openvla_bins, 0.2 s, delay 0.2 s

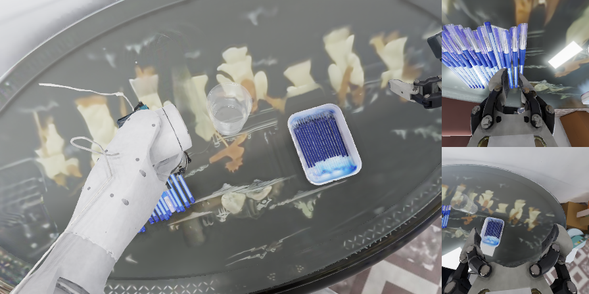R 328 -136 829, -39 -54 75, 88 -47 12, 126. L -103 56 1025, 0 28 96, 88 -45 13, 18. Camera 1029, 0 -28 -96

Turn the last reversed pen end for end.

128 128 128 128 128 128 255 122 129 128 128 128 128 18
